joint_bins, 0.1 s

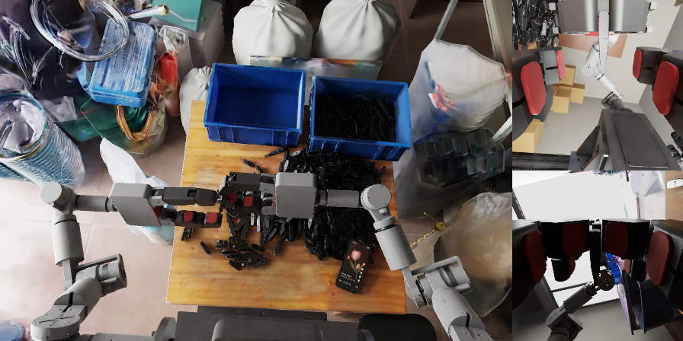R joints -58 82 63 -75 -79 -66 -154, 452 155 191, 1 100 -8, -22 -7 -97, 2. L joints -113 -80 71 -66 -97 112 -14, 395 161 200, -2 -100 8, 16 7 99, 106. Camera 41 17 1291, 41 3 -91, 6 -100 0

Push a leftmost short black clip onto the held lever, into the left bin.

125 127 127 123 124 135 129 0 126 134 127 121 131 131 142 255
